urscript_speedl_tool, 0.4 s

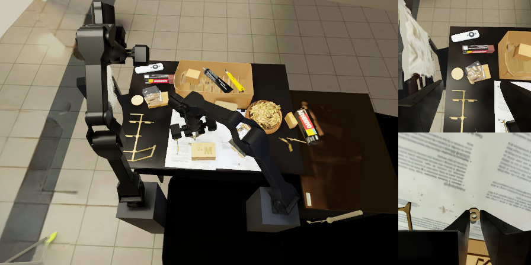R -14 919 456, 3 100 -3, 97 -2 24, 9. L -243 601 583, 0 84 55, 100 0 -1, 67. Camera 934, 1 89 46, 100 -1 0

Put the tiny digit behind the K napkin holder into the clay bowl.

speedl(in_tool([-0.004, 0.114, -0.094, 0.01, -0.01, 0.35]), a=5) # right
rq_move(237) # right
speedl(in_tool([0.000, 0.000, 0.000, 0.00, 0.00, 0.00]), a=5) # left
rq_move(57) # left
